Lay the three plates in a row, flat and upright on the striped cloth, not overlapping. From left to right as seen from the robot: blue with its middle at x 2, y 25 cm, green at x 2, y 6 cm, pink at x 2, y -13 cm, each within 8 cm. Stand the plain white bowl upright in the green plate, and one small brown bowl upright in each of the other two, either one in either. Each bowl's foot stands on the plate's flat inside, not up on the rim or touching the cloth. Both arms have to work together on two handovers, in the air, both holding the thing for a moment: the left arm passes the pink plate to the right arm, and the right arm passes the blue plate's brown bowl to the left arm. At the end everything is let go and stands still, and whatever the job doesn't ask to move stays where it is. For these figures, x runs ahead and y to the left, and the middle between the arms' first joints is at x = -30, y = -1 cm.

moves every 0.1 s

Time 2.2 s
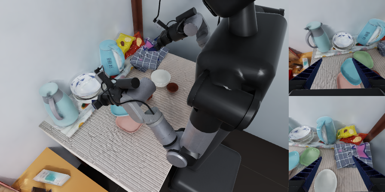C553 R513670471427560532540500591104e606663425 L453666376435556552564502577103e537664312

R504501496496500496460 L503501499500496495460
R508502492491500492460 L507503498500492489460
R511500488486499488460e484489538 L511503499501488483460e475495511
R515502485482499485460e483484548 L514505497502485479460e468492512
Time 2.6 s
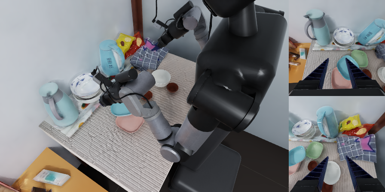C553 R517672465436575520540510591052e602659435 L456668375441568544551490585051e531662315

R519504485482499483467 L515507497500484477468
R521507482480499482483 L517509497501483476484
R527515481481499480495e515460557 L517511497501483476500
R527518477480499481500 L520521489498482473500e436451446
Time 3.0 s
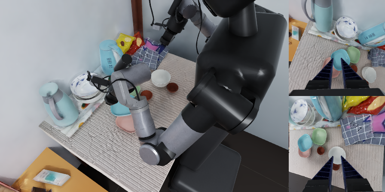C553 R525675458455589497544525587027e605647457 L462670375454581537529475592027e515655310

R530526474483499484500 L524533487498480471500e465469471
R531531472485500486500e515497503 L524540488498481474500e493491489
R526529477490500490500e519496503 L524550493499488482500
R518522486495500494500 L523558495500493489500
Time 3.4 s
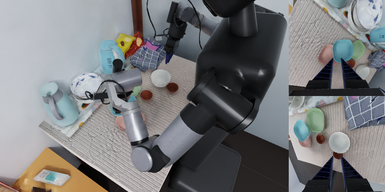C553 R536686447472593478548534581026e610644461 L471685372477593527497472596027e508649302

R509511492498500498500 L520549495500495493500
R503504497e508490509 L514534496500497495500e508499483
Re506488511 L506516499e498494487
L502506497
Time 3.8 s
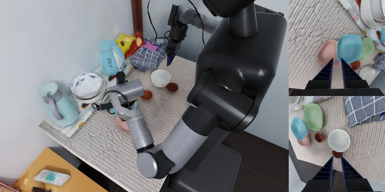C553 R538689446474594476549534580026e613642462 L477700370482595526490472595027e514651297

hold
hold
hold
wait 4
R489507492499494499500 L499509503
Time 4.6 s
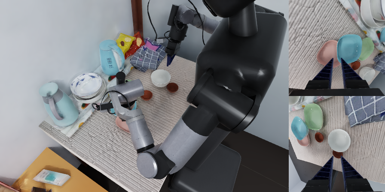C553 R538689445475594476548534581026e611641463 L477700370482595526490472595027e514651297

R478514485499488498500 L497518505
R462524475499481497500e449494503 L497525506499500498500
R452531469499477496500e434491498 L497526506e497500505
R450534467499475495500 L496522507500499498500e496499505
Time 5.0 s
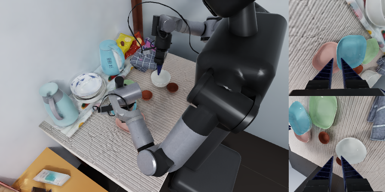C553 R522699434486594468524534591026e591640461 L476710373484595526489472595027e514652298

R450534468499475495500 L496519505
R461526477500482496500 L498510503500500499474
R473518485500488497500 L499503501499500500474
R488510494500494498500 L499499501500500500487
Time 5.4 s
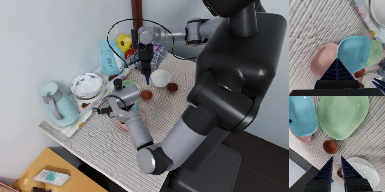C553 R507708425498594465502535594026e568637452 L475713374485595526488473595002e514652299

R497503498
Re501495506
Re501495506
R500501502 L499490499
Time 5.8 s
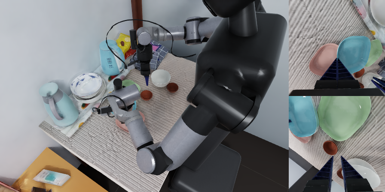C553 R507709425499594466502534594026e566635452 L475713374485596526488473595002e513652299

L499480500
L498476501
L499478501
L500488500
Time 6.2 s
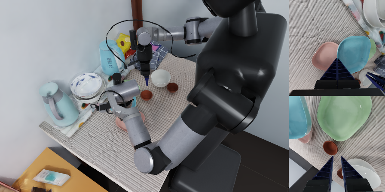C553 R507709425499594465502535594026e566635452 L475705374485595526488472595002e511651300

L499495500e495496498
Le496496497
hold
L501499502
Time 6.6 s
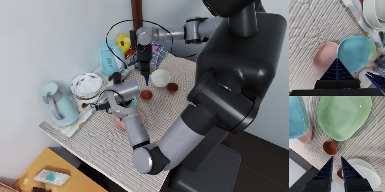C553 R507709425499594465502535594026e566635452 L475704373485596525488473596002e510650299

L500499502
hold
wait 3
R500508497 L495502486500504500499
R500516494 L491503473501509501499
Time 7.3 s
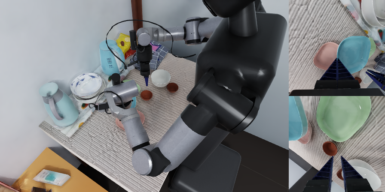C553 R506711425499594466502534594026e566635451 L474704371486595527494472596002e510648295

R501523491 L482505451501512501499
R502526490 L479506440502516501499
R502524491500501500500 L475507432501517502499
R502520492 L477508433501517501499
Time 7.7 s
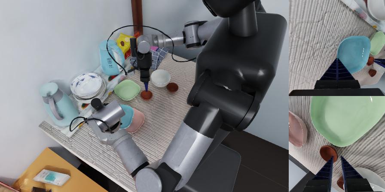C553 R506719422498594466502534594026e565638447 L467706351491594533516469594002e512641280

R502512496500500500474 L476508432502516501499
R502504498500499500474 L475507432502516501499
R501501499500500500487 L477512435501515501499
R502501499 L478517440501515501499
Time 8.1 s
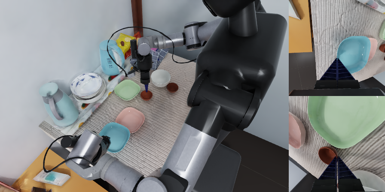C553 R506721421498594466502534594005e565639447 L457711322500593537545467583002e512633273

R502501500 L487526461501508500499
L494531481500502499499
R501487500 L501527496
R501473500 L500516499
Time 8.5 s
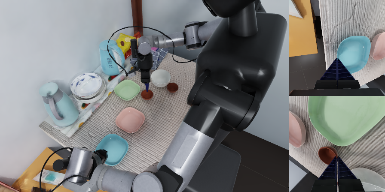C553 R507718421499594466503534594005e566638448 L454721315502593538548466581002e510635276

R498468499 L499506500500500500525
R497469499 L500502500500500500525
R497481499 L500500500500500500518
R497493499
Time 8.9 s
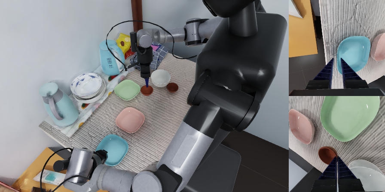C553 R507709421498594466503534594005e567636451 L454722315502593538548466581026e510635277

hold
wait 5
R493496485500506500496 L500486494
R487493471500513500496 L500472489
R479488452499520500496 L511466511502501503500
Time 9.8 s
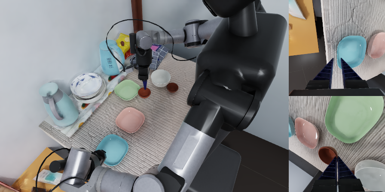C553 R503707413494594467517534593005e566637448 L454714314501592538548466581026e511633273

R475487443500526500496 L525468537504502505500
R479488449499521501496 L532475554505503507500
R486492463499514501496 L531480559505503508500
R494498484500507500496 L534483563506503507500
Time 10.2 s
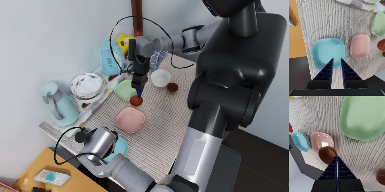C553 R495703396484594469541535584005e562640441 L466705335493590544552466578026e520635268

R499500494e497494504 L535483563506503507500
Re498492508 L535483563506504507500e511522513
R499500503 L535483564506504507500e508526519
L534483562505503506500
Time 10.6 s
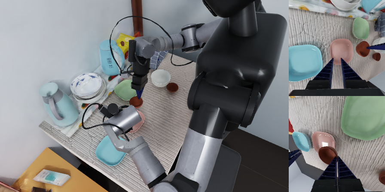C553 R495703395484594469542535584005e562638442 L478698360485585551557466574026e524643273

L535483561505503506500
L528486547504503505500
L521490534503503503500
Re498494505 L510496516
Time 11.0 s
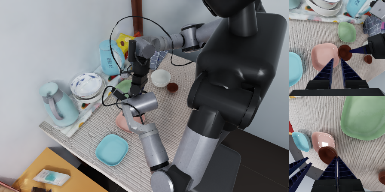C553 R495703395484594469542535584005e562638442 L487693377481581556561466571026e524649282

Re498494505 L505499505
R500501502
hold
hold
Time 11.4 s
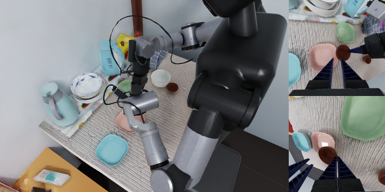C553 R495703395484594469542534584005e561637443 L488693378481581556562466571026e524650282

hold
hold
hold
hold
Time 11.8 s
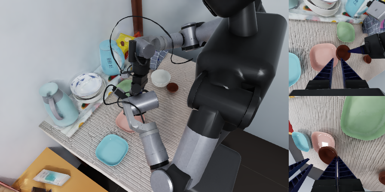C553 R495703395484594469542535584005e561637443 L488693377481581556562466571026e524650283

hold
L498511505
L496522510499500500500
L496525514
L495522516
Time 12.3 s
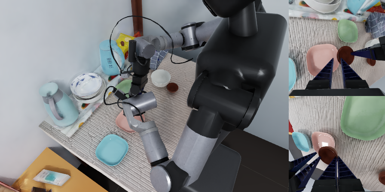C553 R495703395484594469542535584005e561637443 L487700380481582554562467571026e525652286

L497512510500500500474
L498503504500500500474
L499500502501500500487
L499500500500499500495
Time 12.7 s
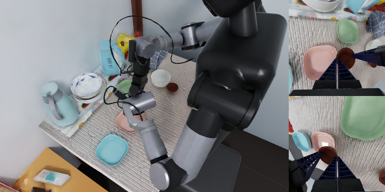C553 R495703395484594469542535584005e561637443 L487703383482582554562467571006e524653288

L499500500500499500495
hold
hold
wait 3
R500500501500500500522
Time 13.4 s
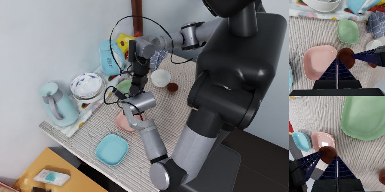C553 R495703395484594469542535584007e561637443 L486703383481582554562467571006e524653288

R500499501500500500522
R500499501500500500516
hold
R502488504
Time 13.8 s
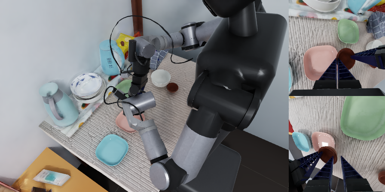C553 R495702395485594469542534584026e562637444 L486703383481582554562467571005e524653288

R504476508
R500483528505506507500e516495525 L493501487
R499496545509512513500e533503532 L487502473
R502516554510515515500 L476505454
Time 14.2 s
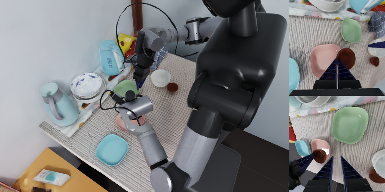C553 R494698410469593481548533582026e570636453 L483704375482582555562466571005e525650282

R500526552510517517500 L472505443
R502531552510517516500 L467507435
R502530549510516516500 L467506435
R503523537508512512500 L466507434
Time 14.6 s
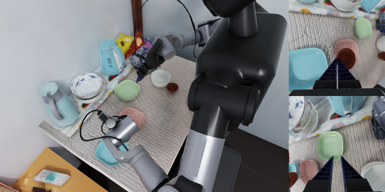C553 R492707431447585503558534574026e587643458 L473706354482582555563466570005e527640269

R505518523505508507500 L466507435500498500496e507483484
R501508510502504503500 L468511437e505492492
R503505502 L471515439
R501502498e503504496 L482526459
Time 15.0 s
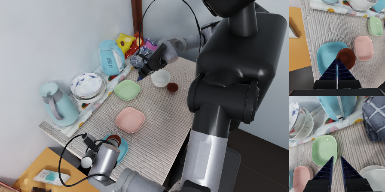C553 R493711437442581511561534572026e592645457 L459711327481581555562467571005e528635265

R501501498e502504496 L491534479
R501501499 L498527497
L498516500
L497506502501500501522
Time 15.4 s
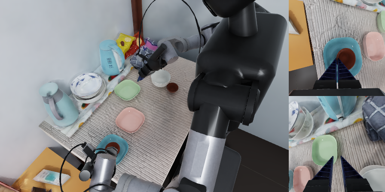C553 R494711436443581511561534572026e592646456 L458720323482582555561466571005e527639268

L499502501501500501522
L500500501501500500516
hold
hold
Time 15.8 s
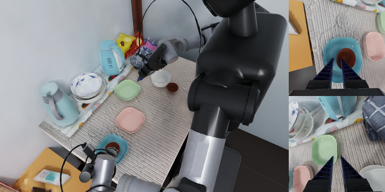C553 R494711436443581511561534572026e592646456 L458721324481581555562466571026e527639268

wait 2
R495508500 L501491494
R490515501 L504482488
R487519503500501500500 L513478501496500496500
R485520504 L521477520493500492500
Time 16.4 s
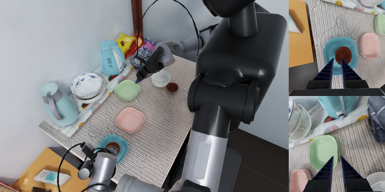C553 R490717436442581510561535571026e589648453 L460713323483584552559466573026e527635265

R487519504 L524484542492502491500
R489516504 L524494553492502489500
R494508503501501500474 L524497557493502489500
R498501501501501500474 L521497553492502490500
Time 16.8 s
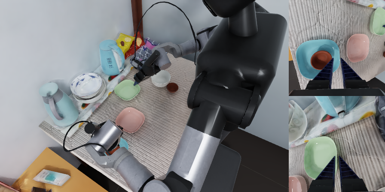C553 R486723437443581511562534570008e586649450 L469711343497591542553466578026e517636271

R499499500500500501487 L517498540494502492500e478515531
L510498528496501495500e486512525
R500499501 L505500512498500497500
L503500504
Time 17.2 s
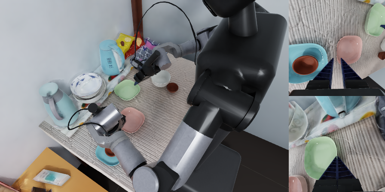C553 R486722437442581511562535570002e586648451 L473710353503592538552466578026e511639280

R500485501 L502502498
R500472501 L502502498
R496466500 L502501498
R496468499 L502501499
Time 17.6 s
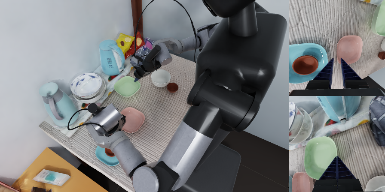C553 R487715437443581511562534571002e587647453 L473710353503592538552466578026e511639280

R497481500e499499501 L502501499
R497492500e500502497
hold
hold
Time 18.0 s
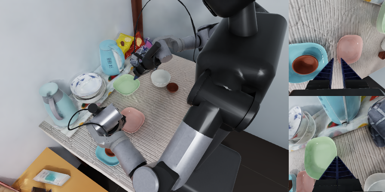C553 R486710437442581511562535571002e587646453 L473710353503592538552466578026e511640280

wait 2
L501508503
L501516506
L500521510
L499521511
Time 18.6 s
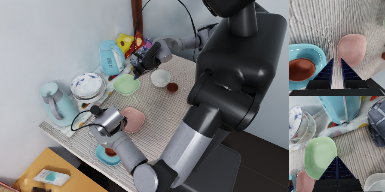C553 R486710437442581511562535571002e587646453 L474717355504593537552466579026e512642283

L500519510
L499516509
L497508506500500501475
L497502503500500501475
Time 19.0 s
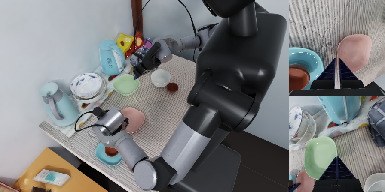C553 R486710437442581511562535571002e587647453 L475722357504593537552466579008e512645286

L496499502501500501488
L498499502
L498499502
L497499501
L498487501
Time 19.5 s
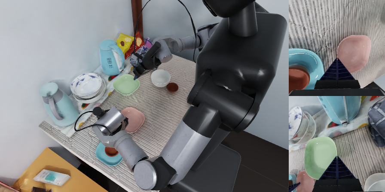C553 R486710437442581511562535571002e587647453 L474721357504593537552466578002e512644285

L498476501
L500460500
L501451500
L499458501
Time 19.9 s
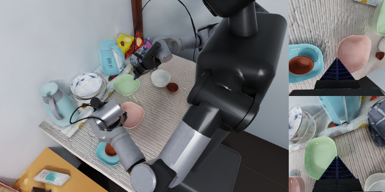C553 R486710437442581511562535571002e587647453 L474706357504593538551466579002e509640282

L499470501e496495499
L500486500e499500501
L500495501
hold
